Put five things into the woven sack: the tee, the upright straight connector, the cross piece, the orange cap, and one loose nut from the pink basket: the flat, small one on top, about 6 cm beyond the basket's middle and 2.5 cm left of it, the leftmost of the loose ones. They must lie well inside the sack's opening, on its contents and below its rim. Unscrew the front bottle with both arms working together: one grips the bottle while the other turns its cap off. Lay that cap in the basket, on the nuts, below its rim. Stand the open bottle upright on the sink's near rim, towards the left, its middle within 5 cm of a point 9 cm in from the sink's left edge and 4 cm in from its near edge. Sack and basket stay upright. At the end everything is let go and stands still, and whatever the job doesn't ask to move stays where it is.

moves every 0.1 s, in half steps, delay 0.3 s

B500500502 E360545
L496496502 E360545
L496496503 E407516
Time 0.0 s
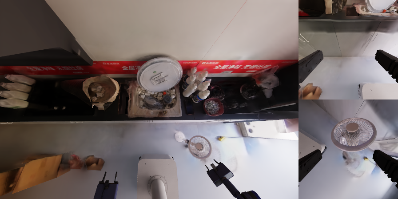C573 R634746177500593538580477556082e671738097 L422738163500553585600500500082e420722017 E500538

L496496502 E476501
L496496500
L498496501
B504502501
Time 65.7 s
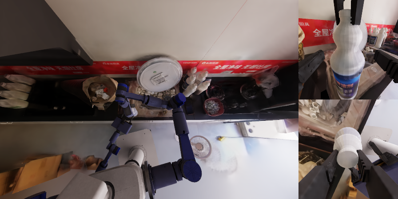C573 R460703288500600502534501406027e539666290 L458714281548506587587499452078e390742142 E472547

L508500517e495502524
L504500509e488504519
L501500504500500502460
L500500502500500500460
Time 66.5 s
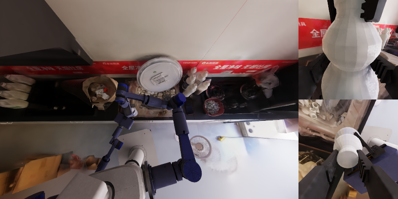C573 R460703288500600502534501406027e539666290 L462714291548505588588499452054e393741152 E472547

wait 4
R500500500500484500490
R500500500500468500490
R500502500500442498490
R500500500500422498490
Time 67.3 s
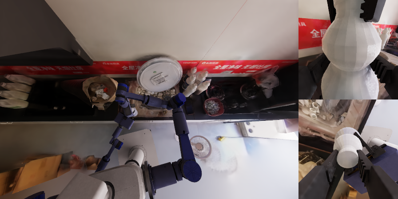C573 R460703288500600502536502407027e540665290 L462714291548505588588500452053e393741152 E472547

R500500500498412500490
R500500500498400500490
R500498500500398498490
R502498500500400498490
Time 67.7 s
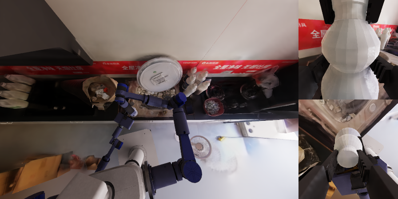C573 R460703289500600502575501434027e540663290 L462713291548505588588500452051e393741152 E472547

R502498500500402500490
R500496500500402500490
R500496500500400498490
R500496500500400500490
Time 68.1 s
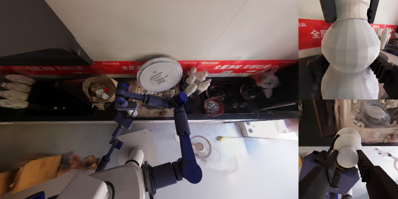C573 R460703288500600501600500510027e541660291 L462713291548505588588500452051e393741152 E472547

R500496500498402500490
R500498500498402498490
R500496500500402500490
R500494500500400500490
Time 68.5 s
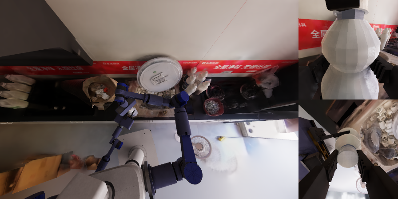C573 R460702288500600501562499578027e542657291 L462713291548505588588500452051e393741152 E472547

R500496500500400500490e496504501
R500496500500402500490e496506501
R500496500500402498490
R500496500500400498490
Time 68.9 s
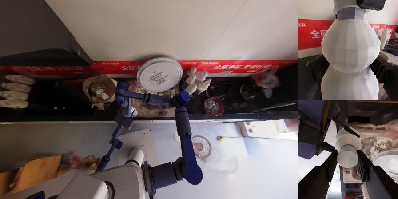C573 R461701288500600501487499599027e543655291 L462713291548505588588500452051e393741152 E472547

R498494500498402500490
R500494500498402500490
R500494500500400500490
R500496500500402500490e496506501
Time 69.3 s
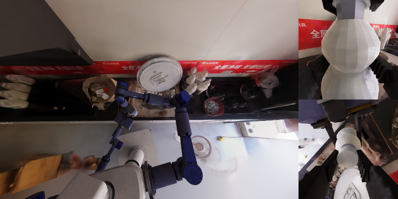C573 R461701288501600501426500567027e542655291 L462713291548505588588500452051e393741152 E472547

R500498500500426500490e496508501
R500498500500450500490
R500498500500468500490
R500500500500484500490
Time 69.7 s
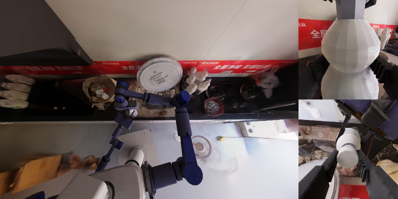C573 R461699289501600501401501488027e542653291 L462713291548505588588500452051e393741152 E472547

R500496500500494500490
R500490500
R500480500
R500474500
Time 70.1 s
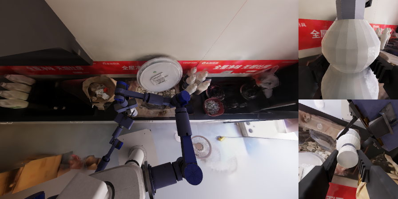C573 R461699289501600501405501467027e542653291 L462713291548505588588500452051e393741152 E472547

R500472500
R498470500e498470498
R498478500e500470498
R500486500
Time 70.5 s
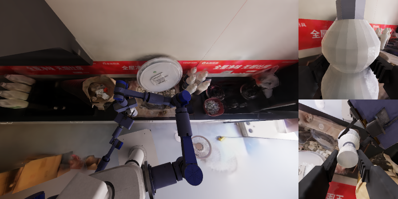C573 R461695289501600501406501467027e542651291 L462713291548505588588500452051e393741152 E472547

R500494500
hold
hold
hold
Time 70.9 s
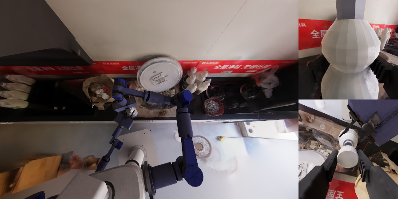C573 R461690289500600501406501467027e542647290 L462713291548505588588500452051e393741152 E472547

R515498503500506500490
R530496503500512500490
R559494507500526500490 L500500500500500500518
R584492509500536500490 L500500500500500500518
R605498513500542500490 L497500497500500500522e485506505
R620502514500548500490 L496500493500500500510e482508502
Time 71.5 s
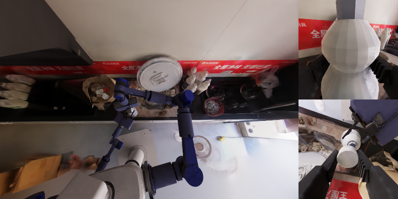C573 R465690289501600501403501475027e547647291 L462713291548505588588500452053e393741152 E472547

R627510510500548500490 L490502482
R627516508500546500490 L486498472
R625518507500546500490 L478500458
R626520506500546500490 L472500447
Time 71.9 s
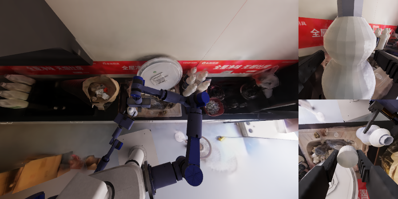C573 R488689291501600501400501508027e568647289 L461713290548505588588499452077e391742151 E472547

R626520506500546500490 L468500440
R625520507500548500490 L465500436
R626520506500548500490 L468502440
R626520504500546500490 L471502445
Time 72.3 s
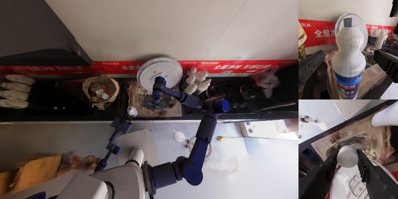C573 R515693292501600501409501542027e595649280 L456712280548504588588498452077e386743143 E472547

R626522504500546500490 L479502462
R626522504500546500490 L488502476
R626520504500548500490e574506401 L495500489
R626520504500548500490e564504400
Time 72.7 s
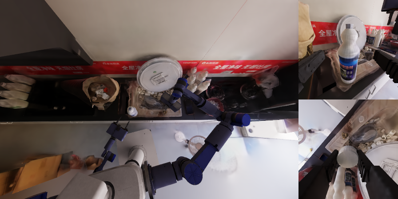C573 R542697294501600501430500571027e618650263 L449712268548505588588498452077e380743131 E472547

R626520504500546500490
R628520504500546500490
R628520502500548500490
R626522503500548500490
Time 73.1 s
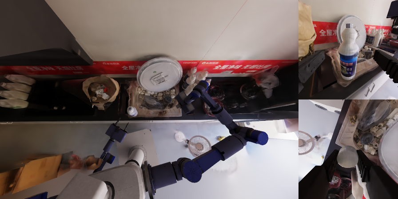C573 R569702295501600501459500591027e633650242 L448712266548505588588499452077e379743129 E472547

R626524504500548500490
R622528503500550500490
R618536504500552500490
R618542506500552500490
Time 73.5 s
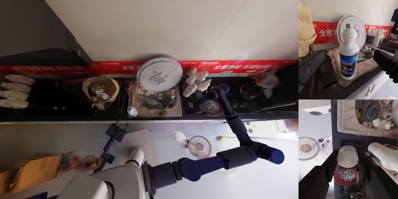C573 R596706296500600501494499600027e641646223 L448712266548505588588499452077e379743129 E472547

R616550507500554500490
R614554507500558500490
R612556505498558500490e498484500
R612556505498556500490e496486511
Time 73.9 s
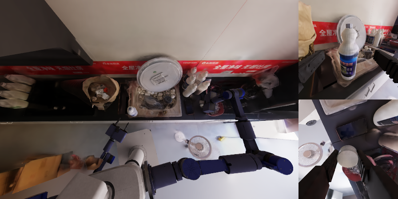C573 R618713298500600501528499596027e642644214 L448712266548505588588499452077e379743129 E472547

R606558505500552500490
R595558505500548500490
R575560506500536500490
R559562507500526500490
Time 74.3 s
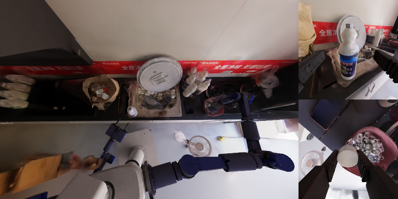C573 R647727299500600501571499571027e642642214 L448712266548505588588499452077e379743129 E472547

R538556504498516500490
R521552501498508500490
R511540502
R506528501
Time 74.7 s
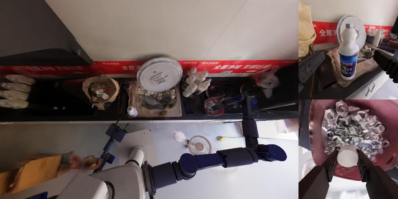C573 R662739301501600501586499550027e641644219 L448712266548505588588499452077e379743129 E472547

R502518502
R500510500
R500504500500500500514
R500502500500500500512
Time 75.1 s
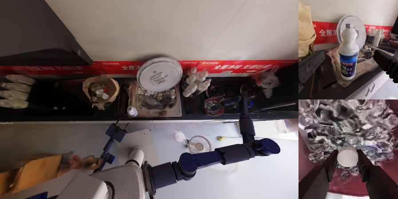C573 R665747301500600500588500548027e641646222 L448712266548505588588499452077e379743129 E472547

R500502500500500500507
hold
hold
hold
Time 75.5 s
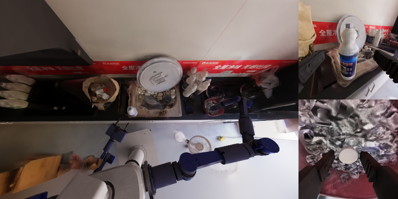C573 R665748301500600500588500548039e641646223 L448712266548505588588499452077e379743129 E472547

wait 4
R500492500
R500486500
R497476507504504501494
R493470516507508503494
R488466529512512506491
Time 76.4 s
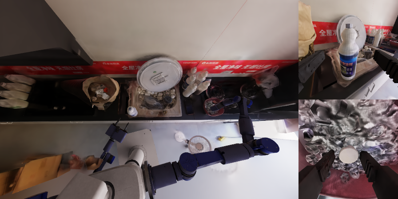C573 R665748301500600500588500548039e641646222 L448712266548505588588499452077e379743129 E472547

R483464543516518507493
R482472547518520508500
R482478547520518508500
R487484532513514505500
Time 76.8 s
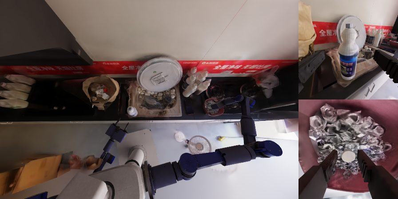C573 R663742305498600506591499541030e641645221 L448712266548505588588499452077e379743129 E472547

R490492521507508503500
R496496509
hold
hold
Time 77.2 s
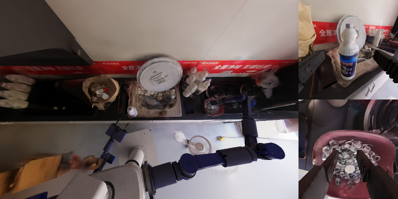C573 R659737314495598519595500530028e641644219 L448712266548505588588499452077e379743129 E472547

hold
R500508502
R500516502500502500500
R502528500500506502500
R502538502500508502500
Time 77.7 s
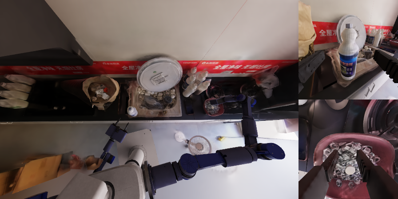C573 R659737315495598520596499529028e641644219 L448712266548505588588499452077e379743129 E472547

R502540502500508500500
R500542502
R500532502500502500500
R498522502
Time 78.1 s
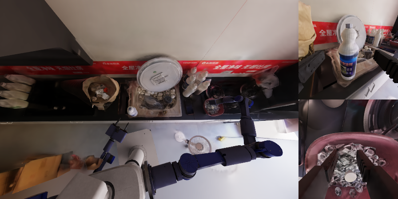C573 R659741316495598521597500525028e641645220 L448712266548505588588499452077e379743129 E472547

R500514502
R500510500
R500506500498502500472
R500504498498500500472
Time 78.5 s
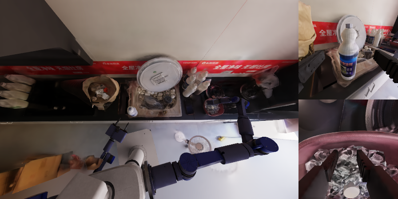C573 R659748317495597522597500522028e641647223 L448712266548505588588499452077e379743129 E472547

R500502498500498500484
R502502498500500500484
R502502498500500498484
hold
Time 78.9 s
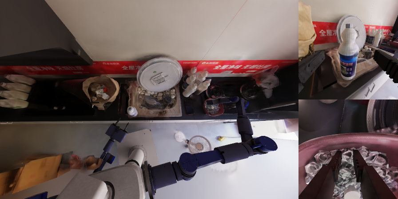C573 R659749317494597522598501522017e641647223 L448712266548505588588499452077e379743129 E472547

hold
hold
hold
hold
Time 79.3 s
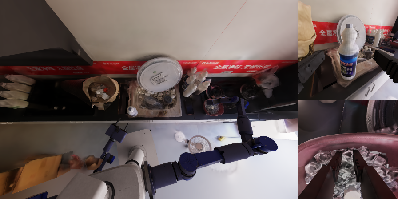C573 R659749317495597522598500522017e641647223 L448712266548505588588499452077e379743129 E472547

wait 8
R501496496
R501488496
R494472491
R485458487
R461446482502500500490
R442440478503500497490
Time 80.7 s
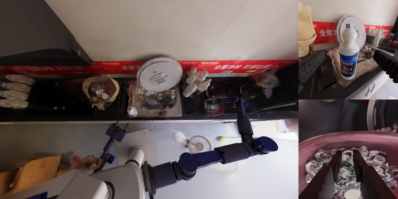C573 R658748316495598521597500523017e641646222 L448712266548505588588499452077e379743129 E472547

R419440479505498495490
R403444481507496494490
R396448484507496496490
R393452487507496496490
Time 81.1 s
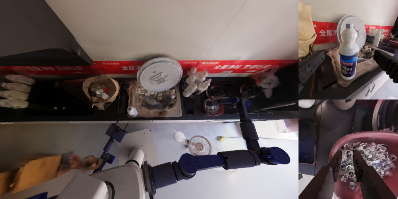C573 R648737312496597522597498522017e642641214 L448712266548505588588499452077e379743129 E472547

R390458494508496498490
R387462501508494500490e498492502
R382468506508492500490e498498519
R385472508506492501490
